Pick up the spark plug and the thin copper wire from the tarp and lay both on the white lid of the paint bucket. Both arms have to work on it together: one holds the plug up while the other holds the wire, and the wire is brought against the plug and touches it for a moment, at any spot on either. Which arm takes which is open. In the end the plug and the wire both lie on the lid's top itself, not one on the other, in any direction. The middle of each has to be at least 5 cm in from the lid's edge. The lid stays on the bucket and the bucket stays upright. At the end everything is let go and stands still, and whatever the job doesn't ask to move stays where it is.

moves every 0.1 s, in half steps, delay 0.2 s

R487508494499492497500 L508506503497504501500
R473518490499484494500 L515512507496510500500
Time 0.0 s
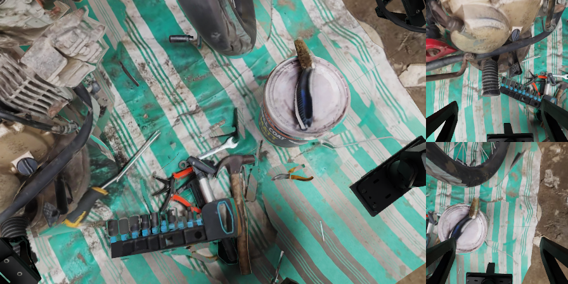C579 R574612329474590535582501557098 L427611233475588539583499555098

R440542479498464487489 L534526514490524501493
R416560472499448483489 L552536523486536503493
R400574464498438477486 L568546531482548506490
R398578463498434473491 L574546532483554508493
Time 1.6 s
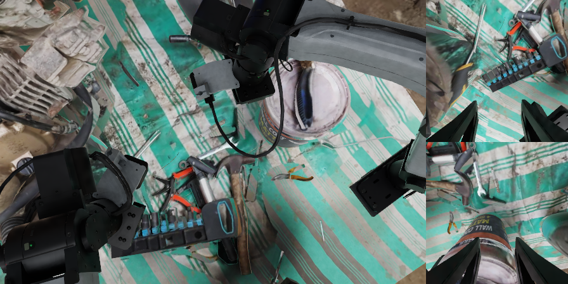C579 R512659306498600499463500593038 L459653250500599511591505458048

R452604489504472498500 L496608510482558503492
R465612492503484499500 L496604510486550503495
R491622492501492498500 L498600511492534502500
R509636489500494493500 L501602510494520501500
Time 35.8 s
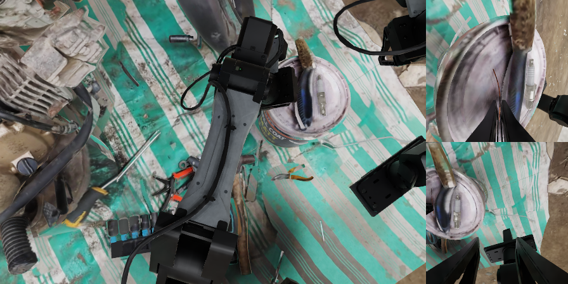C579 R580634314498600506597501523043 L542662306563576513577437496007

L436402486508500498514
L402380479515502495514
L368366470518502494521
L358356459520502491515
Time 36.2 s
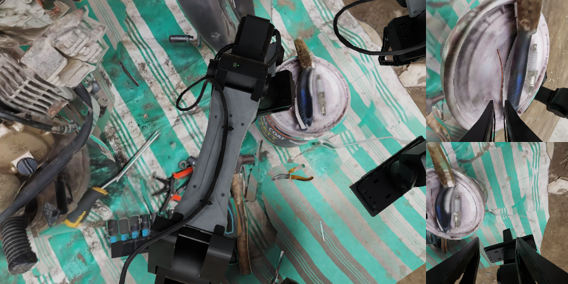C579 R580634314498600506597501523043 L535658301560579507579439502020

L410390470521506492506
L462428481519510493500
L497460486511510493500
L507468485509508494500
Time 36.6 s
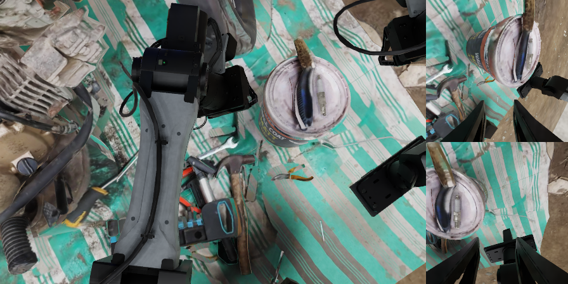C579 R580634314498600506597501523043 L515644298561578513579439501034

L507468488509506494500
L506468490509506494500
L505464492509506494500
L507464493509506494500
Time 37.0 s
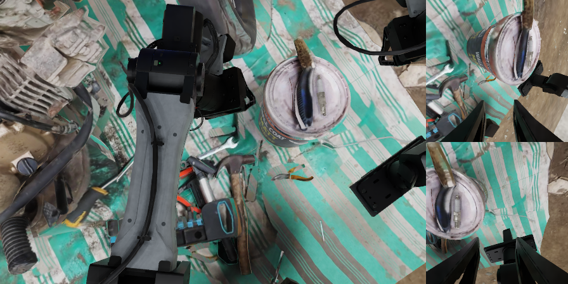C579 R580634314498600506597501523043 L515644297561578511579439500034

L507464493509504494500
L507464493509504494500
L507464493509504494500
L507464493509504494500
L507464493509504494500
L507464493509504494500
L504464493509504494500
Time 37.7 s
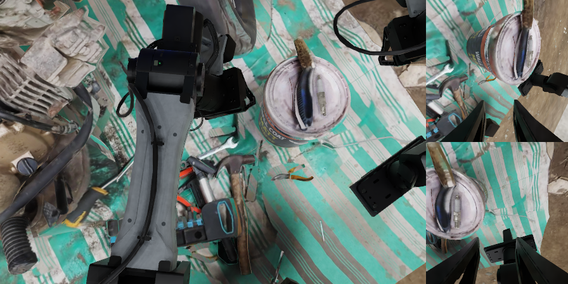C579 R580634314498600506597501523043 L516644297561578511579438500034

L503468495508504495500
L502480497506502499500
L499488497
L499490497
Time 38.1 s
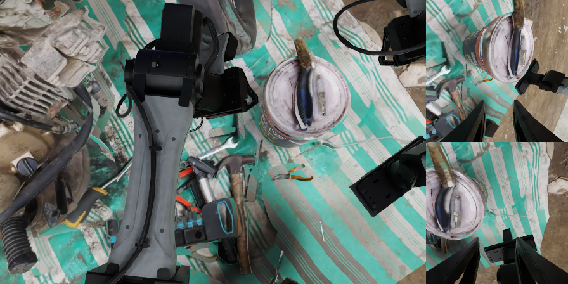C579 R580634314498600506597501523043 L516641296563576512577436497034

L499490497
L499490497
L499490497
L499490497
L499492497
L498496499
hold
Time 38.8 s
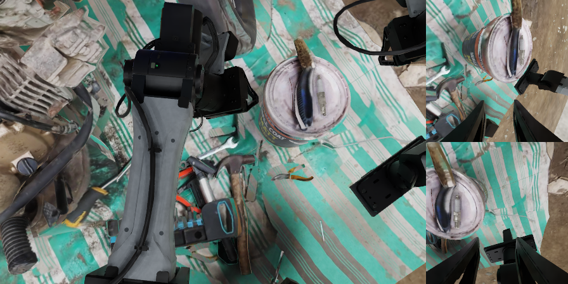C579 R580634314498600506597501523043 L516640296563576513577436496034

hold
hold
hold
hold
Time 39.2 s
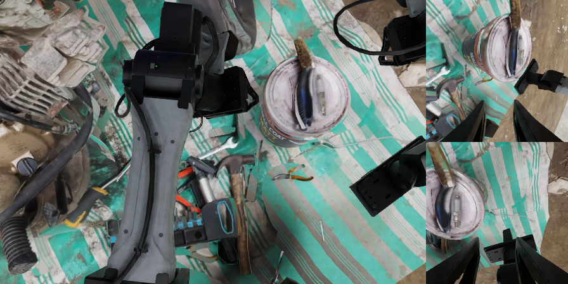C579 R580634314498600506597501523043 L516640296563576513577436496034

hold
hold
hold
hold
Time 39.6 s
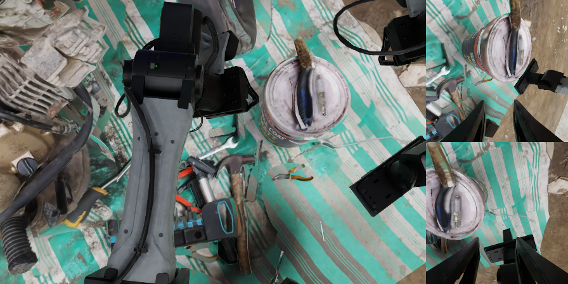C579 R580634314498600506597501523043 L516640296563576513577436496034

hold
hold
hold
hold
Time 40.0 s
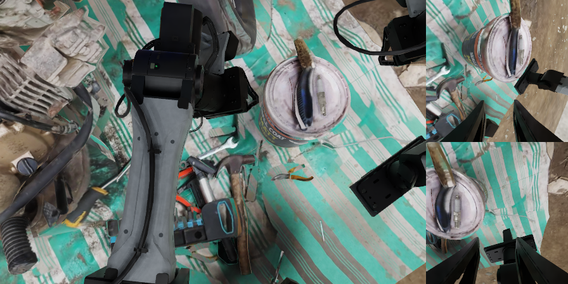C579 R580634314498600506597501523043 L516640296563576513577436496034

done
